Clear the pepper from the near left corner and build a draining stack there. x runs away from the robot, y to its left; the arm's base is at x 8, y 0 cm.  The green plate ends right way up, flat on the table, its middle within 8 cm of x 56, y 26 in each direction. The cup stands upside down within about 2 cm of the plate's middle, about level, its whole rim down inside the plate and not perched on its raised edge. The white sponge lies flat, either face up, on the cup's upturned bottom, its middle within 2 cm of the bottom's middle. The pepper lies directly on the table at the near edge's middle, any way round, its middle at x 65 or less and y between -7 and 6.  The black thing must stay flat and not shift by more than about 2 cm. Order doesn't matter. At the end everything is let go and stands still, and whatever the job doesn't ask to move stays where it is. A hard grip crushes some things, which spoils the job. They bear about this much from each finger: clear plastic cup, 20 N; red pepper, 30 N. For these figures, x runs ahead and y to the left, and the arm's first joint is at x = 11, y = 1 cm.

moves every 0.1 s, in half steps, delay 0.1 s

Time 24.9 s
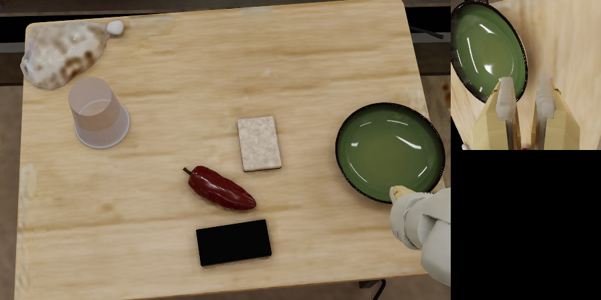C570 R575760320498590544504544410037e582613243

R506500502
R500498504
R500498504
R500498504
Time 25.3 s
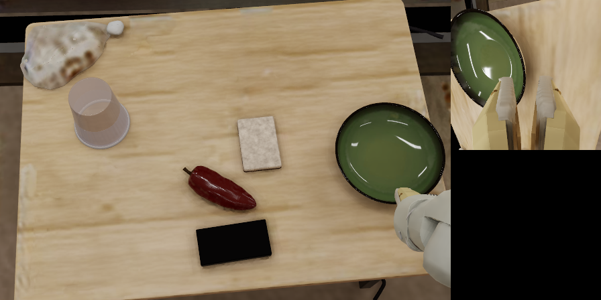C570 R576760320498590544504544411037e583614243

R500498504
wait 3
R498510506
R497520512
R499534516
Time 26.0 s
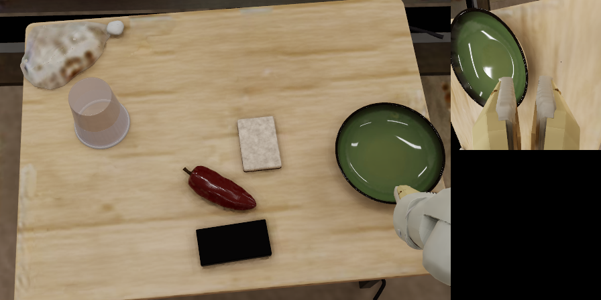C570 R576761322498589545504545411037e584616244

R501542520
R499538516
R498528510
R500514504500502500463
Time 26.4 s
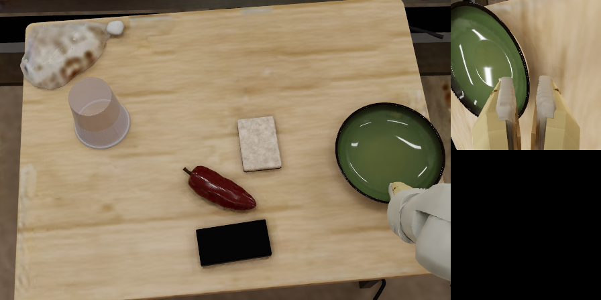C570 R576768325498589545504545411037e586621248

R502504502500502500463
R502500500500500500478
R502500498500500498487
R502500498500500498487
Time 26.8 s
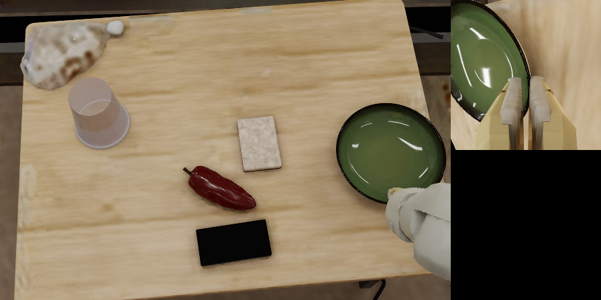C570 R576769326499589545504545411014e587622249

R500500498498500500487
hold
hold
hold
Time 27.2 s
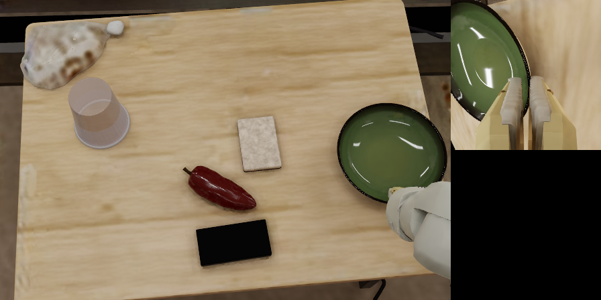C570 R576768326499589545504545411014e587622249

hold
R498488498500498500490
R496474498500496500490
R476460499502482500490
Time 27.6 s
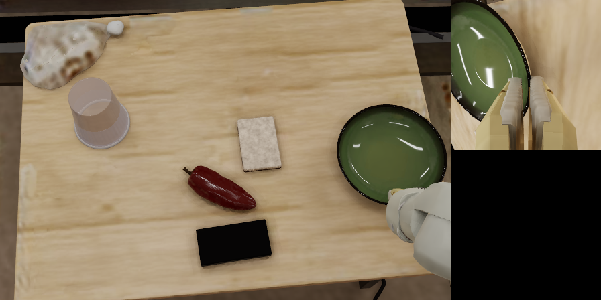C570 R576767324498590544505544410014e584619249

R454454500502470500490
R418458494502462500490
R392462489502460500490
R375470484502460500490
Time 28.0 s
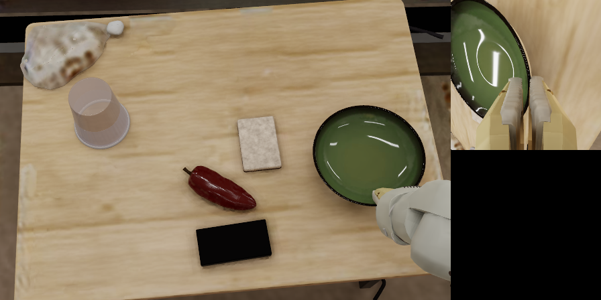C570 R561760322487590542526544414013e577612249

R373472486504460500490
R371476484504460500490
R371478482504462500490
R369480482502462500490e475494513
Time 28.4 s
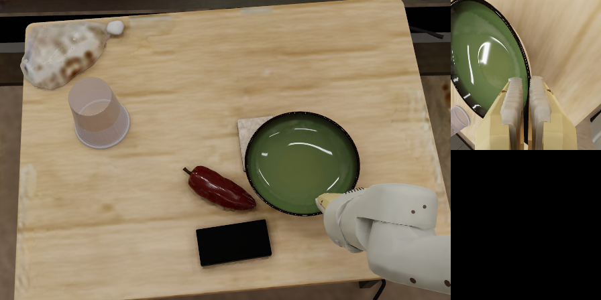C570 R536756317476589539548545425013e571609251

R371482480502462498490
R371490482502462500490
R369496480502460500490
R367504480500460498490
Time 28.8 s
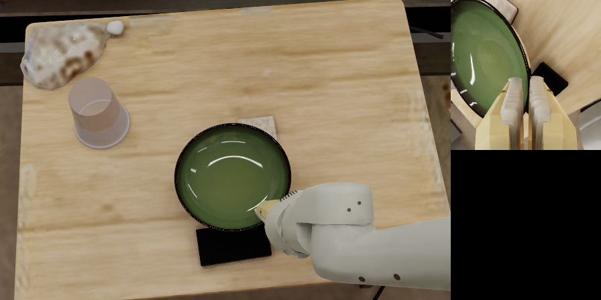C570 R511755313468589532566545440013e565609257

R367510480500460498490
R365518480500462500490
R367522482500464502490
R367526482498464502490
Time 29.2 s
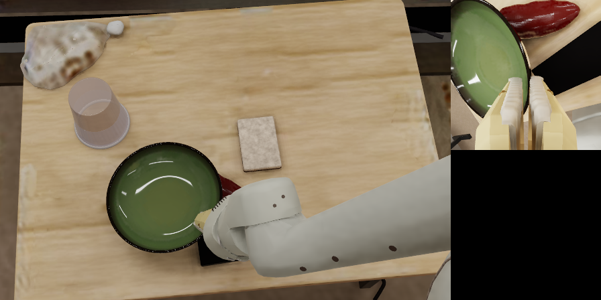C570 R489757309463590523579544457013e556612269

R371530480498464502490
R399534485498470502490
R424538491498476502490
R460534496500488502490e484540543
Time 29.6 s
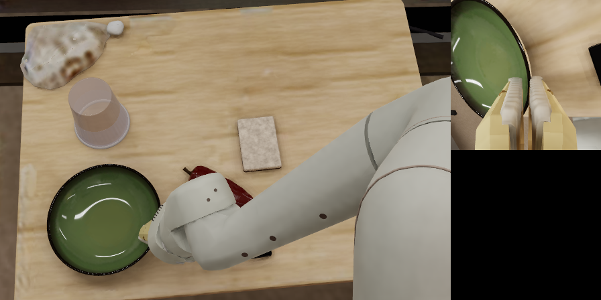C570 R467764305458590513586544475013e545619283

R480528499e503536528
R498514502498500500519
R500506502498500500519
R496498504500500500515e504502500
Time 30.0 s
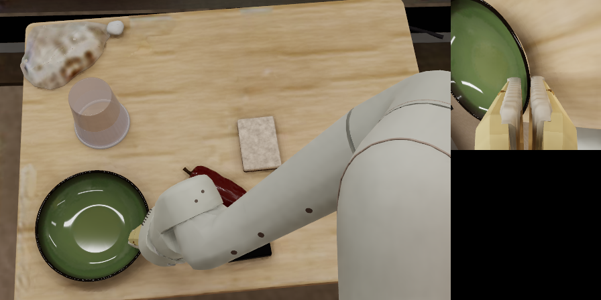C570 R464769305457590511587544478023e543624289

R496498502
R498498504
R498498504
R498498504
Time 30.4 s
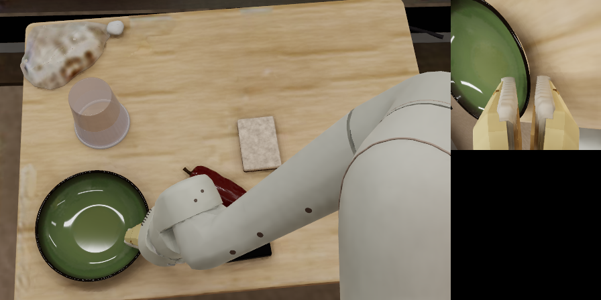C570 R463769305457590511587544478031e543625289

R498498502
hold
hold
R506486498500500502500
R514472497500502504500
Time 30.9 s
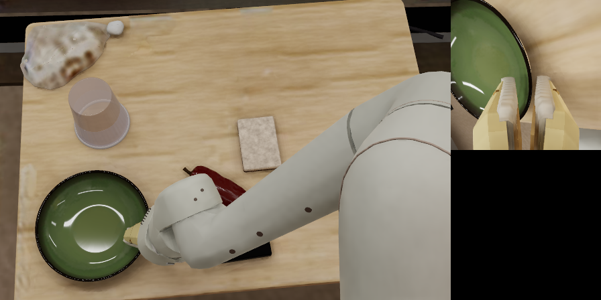C570 R463768305456589511587545478031e546624287

R522452507497516514500
R525438513495530524500
R523434533488540534524
R516434549484544541524
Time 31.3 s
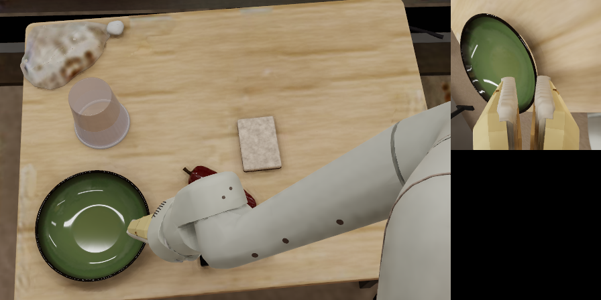C570 R466758306447584514576554465036e554621280

R507448562478546545537
R501460566474546545525
R493478570470544545536
R487488571468540547524
